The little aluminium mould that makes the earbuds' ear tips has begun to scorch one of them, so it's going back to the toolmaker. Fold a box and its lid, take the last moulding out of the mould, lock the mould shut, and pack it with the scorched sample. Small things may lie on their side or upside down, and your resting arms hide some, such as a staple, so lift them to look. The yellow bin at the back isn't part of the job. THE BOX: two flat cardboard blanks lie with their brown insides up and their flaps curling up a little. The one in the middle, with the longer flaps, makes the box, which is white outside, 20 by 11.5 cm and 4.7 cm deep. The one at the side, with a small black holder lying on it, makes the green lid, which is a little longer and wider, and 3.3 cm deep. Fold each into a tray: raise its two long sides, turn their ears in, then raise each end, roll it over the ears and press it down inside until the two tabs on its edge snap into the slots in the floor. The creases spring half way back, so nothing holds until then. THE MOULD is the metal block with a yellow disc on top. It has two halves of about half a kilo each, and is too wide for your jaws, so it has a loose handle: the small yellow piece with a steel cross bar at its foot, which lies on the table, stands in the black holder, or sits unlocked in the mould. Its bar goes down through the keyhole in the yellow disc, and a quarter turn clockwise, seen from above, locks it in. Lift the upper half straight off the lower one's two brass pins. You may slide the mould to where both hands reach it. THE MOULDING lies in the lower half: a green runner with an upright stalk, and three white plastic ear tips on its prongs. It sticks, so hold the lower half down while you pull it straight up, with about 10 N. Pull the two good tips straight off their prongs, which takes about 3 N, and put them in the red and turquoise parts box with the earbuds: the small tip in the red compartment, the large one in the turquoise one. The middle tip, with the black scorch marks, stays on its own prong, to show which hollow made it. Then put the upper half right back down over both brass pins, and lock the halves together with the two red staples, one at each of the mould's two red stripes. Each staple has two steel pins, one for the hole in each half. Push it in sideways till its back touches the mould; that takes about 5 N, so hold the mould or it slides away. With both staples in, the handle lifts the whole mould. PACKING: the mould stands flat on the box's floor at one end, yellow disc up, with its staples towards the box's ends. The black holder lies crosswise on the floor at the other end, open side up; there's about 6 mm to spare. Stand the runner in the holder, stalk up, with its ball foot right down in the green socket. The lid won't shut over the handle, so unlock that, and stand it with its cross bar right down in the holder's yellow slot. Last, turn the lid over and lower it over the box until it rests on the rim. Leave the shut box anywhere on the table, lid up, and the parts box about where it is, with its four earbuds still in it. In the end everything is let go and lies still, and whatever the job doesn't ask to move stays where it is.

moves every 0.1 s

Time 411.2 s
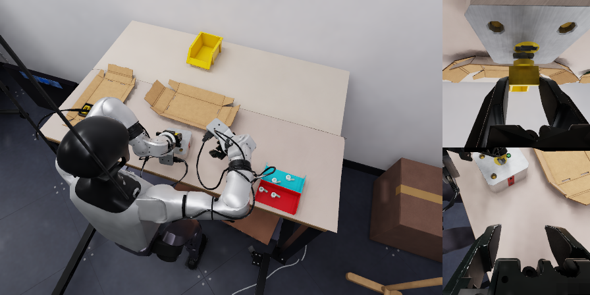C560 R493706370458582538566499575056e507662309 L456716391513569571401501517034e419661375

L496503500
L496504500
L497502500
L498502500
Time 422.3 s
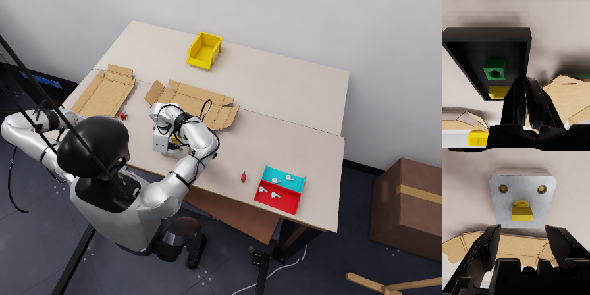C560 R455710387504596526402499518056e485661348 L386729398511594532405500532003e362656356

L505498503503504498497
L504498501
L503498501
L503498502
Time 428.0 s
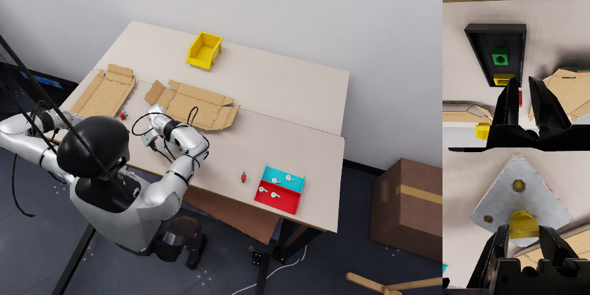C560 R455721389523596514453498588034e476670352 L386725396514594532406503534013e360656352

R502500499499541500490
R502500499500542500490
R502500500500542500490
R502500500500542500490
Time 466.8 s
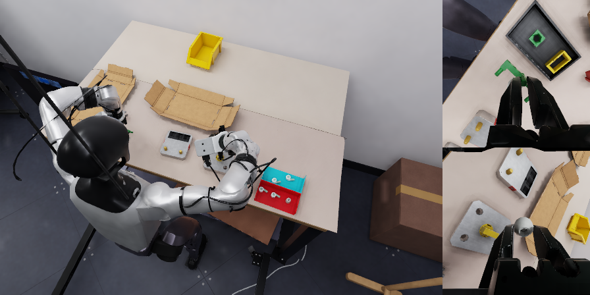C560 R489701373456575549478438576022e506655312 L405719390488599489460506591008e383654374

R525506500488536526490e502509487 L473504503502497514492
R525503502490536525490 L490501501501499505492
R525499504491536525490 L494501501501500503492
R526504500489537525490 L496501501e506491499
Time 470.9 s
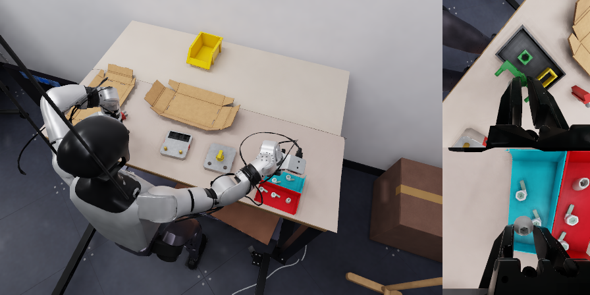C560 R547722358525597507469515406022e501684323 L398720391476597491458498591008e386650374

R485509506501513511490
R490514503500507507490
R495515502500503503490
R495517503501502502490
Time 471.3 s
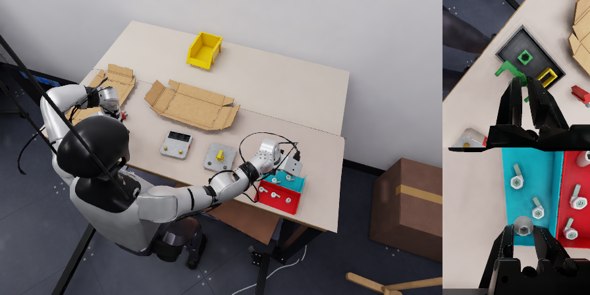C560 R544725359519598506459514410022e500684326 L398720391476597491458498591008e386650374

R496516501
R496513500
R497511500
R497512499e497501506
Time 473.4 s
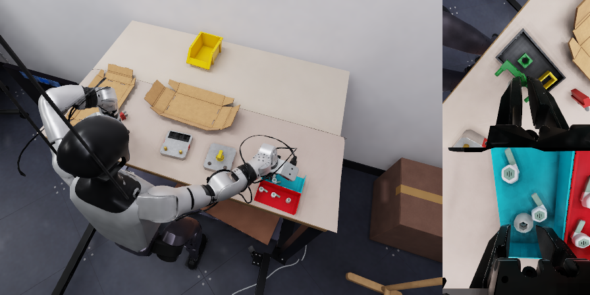C560 R543732359517598506458512410031e499686327 L396721391477597491457498590008e385650373

L489501499
L493501499
L494502500
L494504500
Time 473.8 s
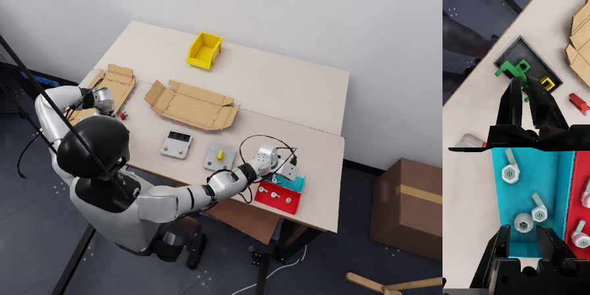C560 R543732359517598506458513410031e499686327 L394721391477597491457498590008e383650373

L492506499
L491506498
L494504499
L496503500
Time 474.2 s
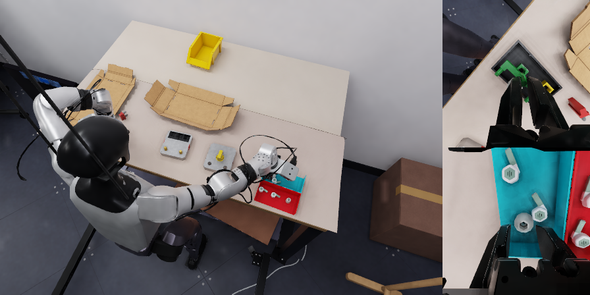C560 R543732359517598506458513410031e499686327 L392722390477597491457498590008e382650372

L498502499
L498502499
L498501499
L498501499
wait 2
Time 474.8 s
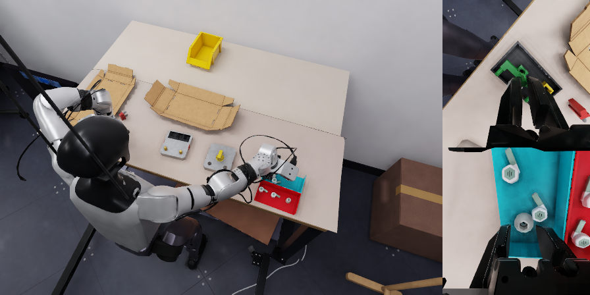C560 R543732359517598506458513410031e499686327 L392723390476597491458498591008e382651372

hold
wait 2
L500502500
L500505500
L501506500
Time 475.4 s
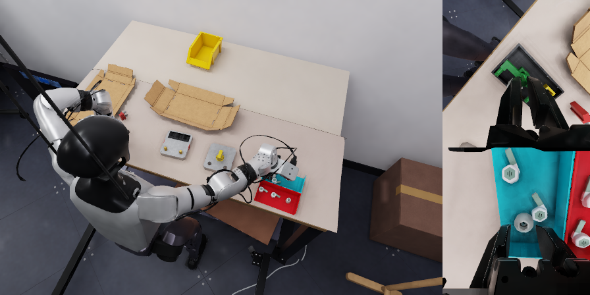C560 R543732359517598506458513410031e499686327 L391724390476597490458499591008e381651372

L502506501
L503505501
L503505501
L503505501
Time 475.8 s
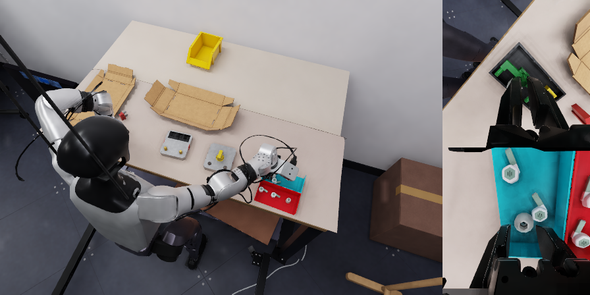C560 R543732359517598506458513410031e499686327 L391726390475597491458498591008e382652373

L503506500
L503504500
L503502500
L502502500
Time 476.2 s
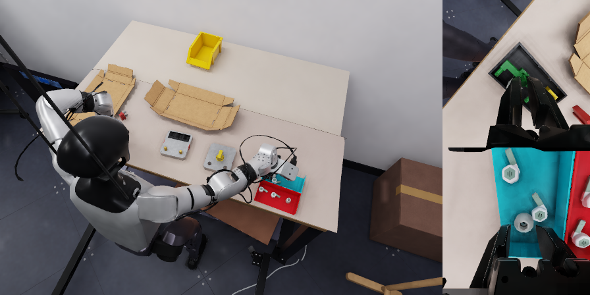C560 R543732359517598506458513410031e499686327 L391726390475596491458498591008e382653373

L502502500
L502502500e504497500
L502502500
hold
L502502500
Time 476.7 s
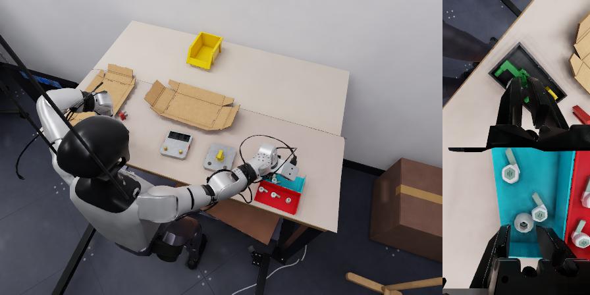C560 R543732359517598506458513410031e499686327 L391726390475596491458498591008e383652373

L502502500
L502502500
R500484500 L502501500500501499514
R500468500 L502500500500501499511
R497466502503492498500 L502499500500501499514
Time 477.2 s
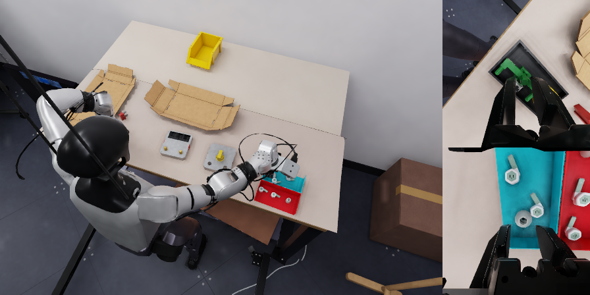C560 R543727359518598504459511409031e499686326 L391727390476597491458498591019e383652373

R496473503505485495500 L501499499499500500506
R492484504507477492507 L501499500500500500509
R489490506508472491507 L500499501500500500506
R487493507509468489509 L502487502
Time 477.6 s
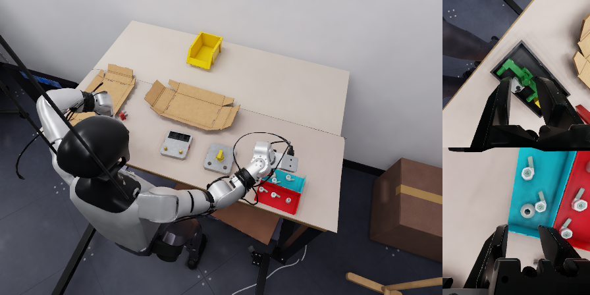C560 R540721360524596516486520403038e498691322 L392726390477597490458499591029e383651373

R487494508509466489506e495515488 L503476502
R486495508509466489508e495512489 L504468504502495499500
R486497506508466489505 L504468505502490499500
R488497502507468488506 L504480510505477496500
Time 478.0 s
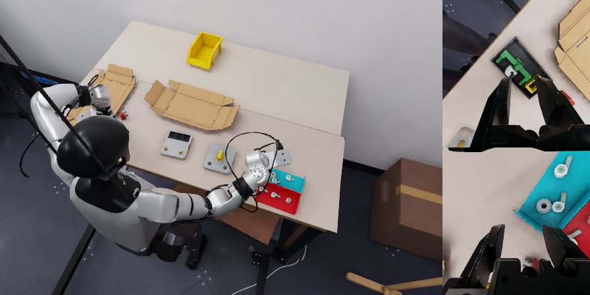C560 R535720363525590536528529409047e497695317 L393716393478597493452495588029e382647371

R487496505508467488500 L505493514508467494500
R486497505508467488500 L507502518510460491495
R486499503507467488500 L508503520511459490495
R487499502507467489500 L509503520512458489500
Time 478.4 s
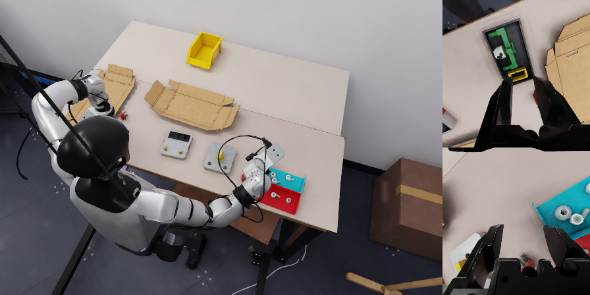C560 R530719365518582555565531431050e499694309 L393716399487599498419490558025e381649371

R488499502506467489500e511480465 L509503520512458490500
R488499503507467488500e510478468 L508504519512457490500
R487498505508467489500 L507504519512457490500
R486498506509467489500 L505504517511457490500
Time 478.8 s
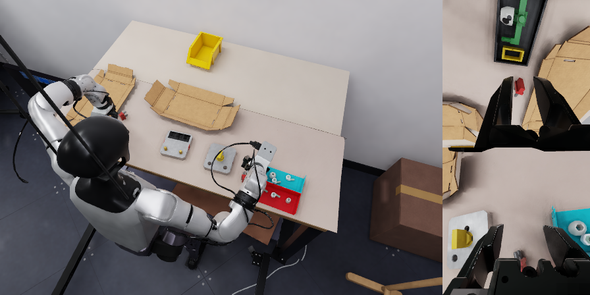C560 R525719366504575566590526465050e502687300 L395717406495599510401494511025e379650370

R489496504509468488500 L505504515510458490500
R490497503509469488500 L504504511505457489500e488510496
R491496503509469488500 L504503508500457487500e489511498
R494498501507470488500 L506500508498457484500
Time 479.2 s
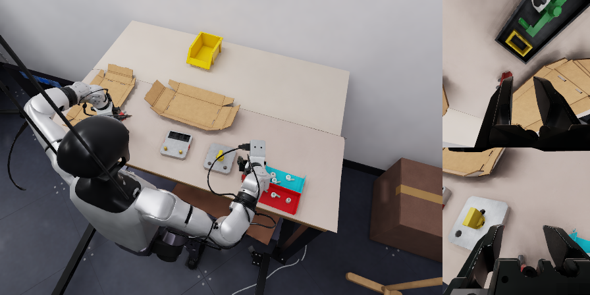C560 R519718368484568572599515507050e503684298 L394720410499599513408504462025e375653369

R495498500506470487500 L508496509499458483500
R494497500503472486500 L504498507498457484500
R493498500500474485500 L504500505497457484500
R491499500491478482500 L504501504497457484500
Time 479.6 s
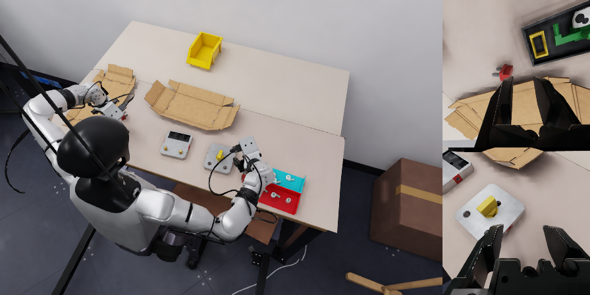C560 R514717369470570565590499543050e504682301 L394720412509599513439516422025e373654368

R489499501485481479500 L503501503497457484500
R486500500481482477500 L502500503497457484500
R484501501480483478500 L502500503496458485500
R487502500479484478500 L502501504496457485500
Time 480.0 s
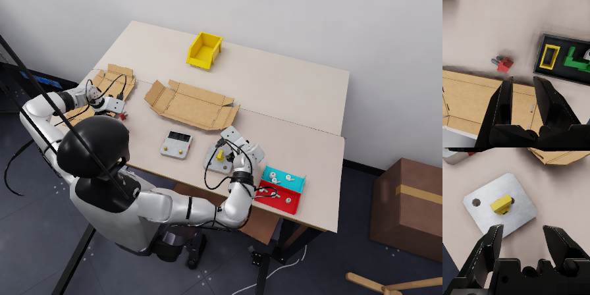C560 R507716371477587543573487567050e506676309 L394720413517597517487519403025e371655367

R488502500479484477500 L502501504497457485500e495507498
R488503499479484477500 L502501504497457484500e495508498
R486503500479484477500 L503498505498458484500
R486502501479485477500 L505496506498459484500
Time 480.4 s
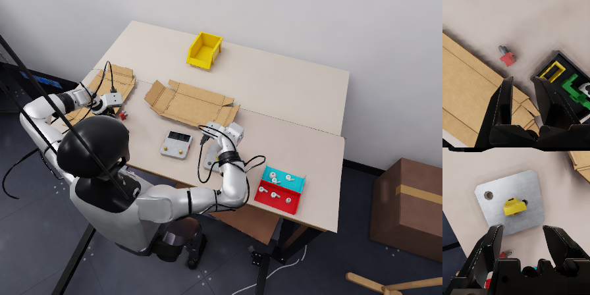C560 R501715373493598520554487583050e505672319 L393722413522595523532515406025e370657367

R485501502479485477500 L502498505497458484500
R486500502480485477500 L501499504497457484500
R487499503480484477500 L501499504497457484500
R496500502487492485500e485487525 L502498502497472489500
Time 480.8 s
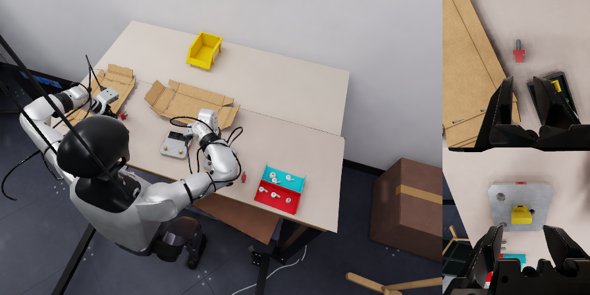C560 R492714374522598497525497597050e499668334 L393723415523592532577503437025e370658366

R504501500494500493500 L504497501499486493500
R507502499499504499500 L503497502500496497500
R504498503501504500500 L503497501
R503497504502504501500 L503498501
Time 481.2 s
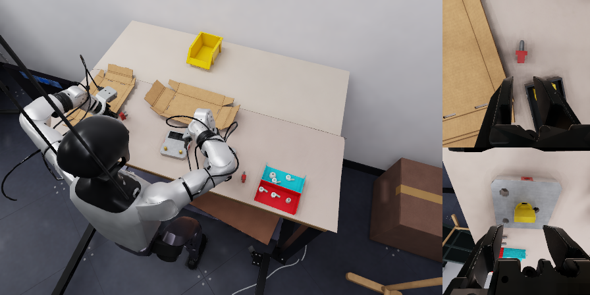C560 R493716373527596492524501597050e498666336 L393722415523591533582500443024e369658366

R503496504502504501500 L503498501
R501497504502502501500 L502498500
R501498503 L501499500
R500499502
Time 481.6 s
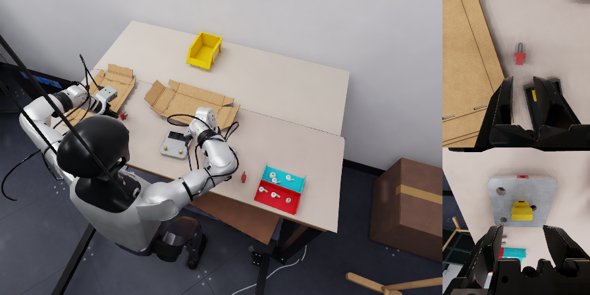C560 R494715374526596493526500596050e498666337 L394722415524591534582499443024e369658366

hold
hold
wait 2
R503513499501499500500
R506527498501498500500
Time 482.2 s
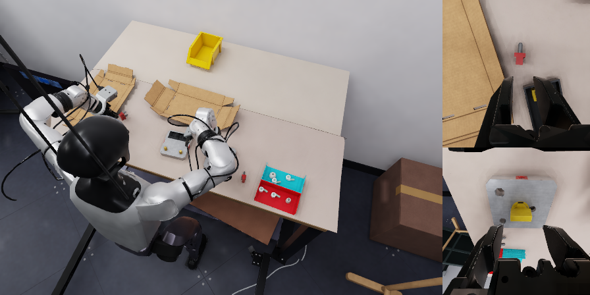C560 R494715374526596494526499597050e498667337 L394722415524591534582499443024e369658366

R507533497
R508530499
R506517500500500500485e500502500
R504508499500500500485e500497500
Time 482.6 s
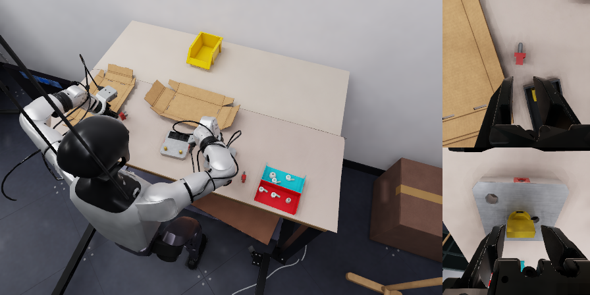C560 R496725374525597495525498597041e498672336 L394722415524591534582499443024e369658366

R501503496499500500491
R502503498
R501501498
hold
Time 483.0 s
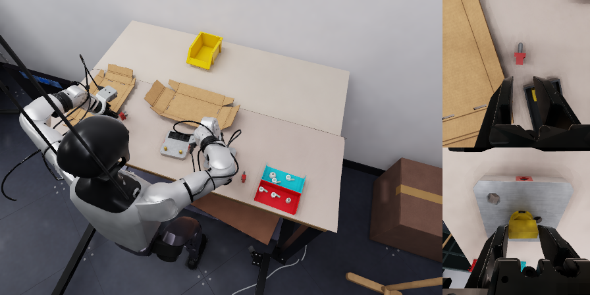C560 R496726374525597495525499597036e498671336 L394722415524591534582499443024e369658366

R500501499500500500484
R499501499499500500484
R500500500500500500487
R500500500500500500487
R500500500500500500487
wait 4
R499491501
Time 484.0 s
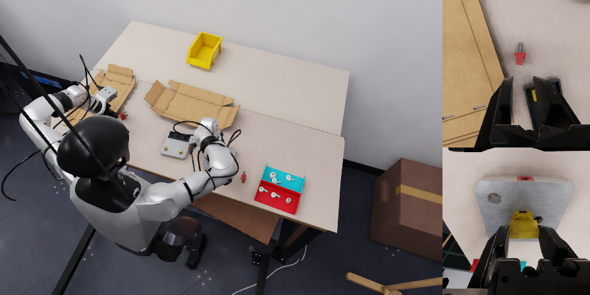C560 R496726373525597495525499597034e498670336 L393722415524591534582499443024e369658366

R498481501
R488468510
R479458521
R468463531e474474529
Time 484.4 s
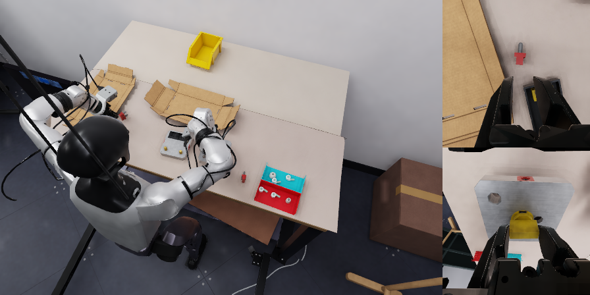C560 R492718376525597495523499597034e496666338 L393722415524591534582499443024e369658366

R467470533e466477531
R466488532500502500490
R468502532
R482503522501503500490
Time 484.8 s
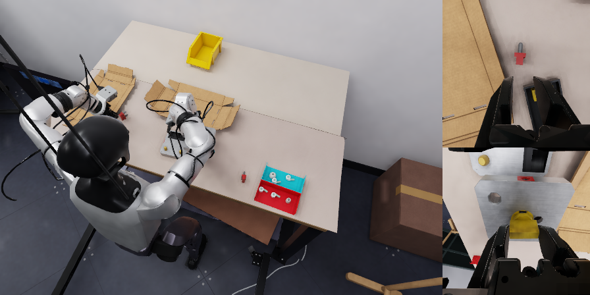C560 R476714388525597494520500598034e482663350 L393722415524591534582499443024e369658366

R497497512502504499490
R509492505502504498490
R505493504502502498490
R504493504
